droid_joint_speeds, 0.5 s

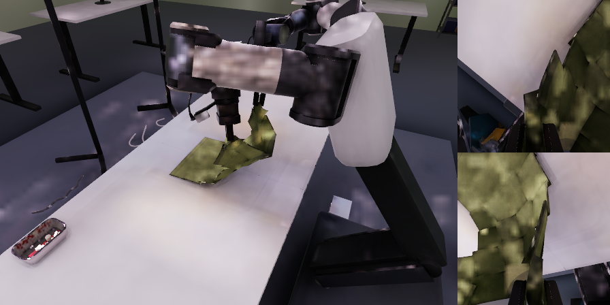R joints -70 -77 53 -132 -88 66 16, 258 -119 235, -4 36 -93, -58 -77 -27, 12. L joints -111 52 -90 -111 103 89 -29, 253 126 236, -24 27 -93, 53 -77 -35, 12. Camera -84 792 755, 36 -70 -61, -89 -46 0

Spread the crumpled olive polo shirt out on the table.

[0.10, -0.03, 0.07, -0.07, 0.09, -0.03, 0.23, 0.81, 0.11, 0.09, -0.05, -0.12, -0.04, -0.13, -0.19, 0.83]
